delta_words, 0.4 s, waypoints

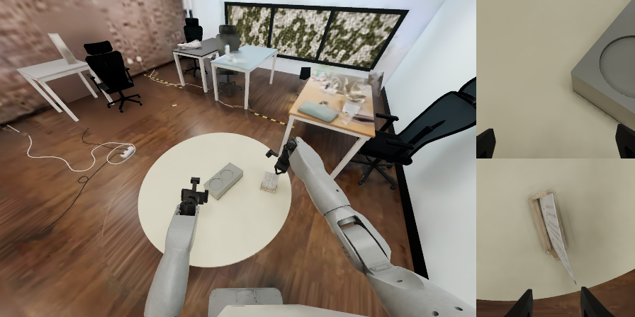R 238 701 530, -16 99 5, 52 4 85, 35. L -225 760 426, -8 65 76, 99 14 -1, 89. Base. Camera 893, 1 75 66, 100 -1 0

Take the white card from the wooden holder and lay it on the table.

R left 15 up 6 away 18 tipnear 6 ccw 8 tipright 2 open 1 L right 0 tipaway 0 B500500500
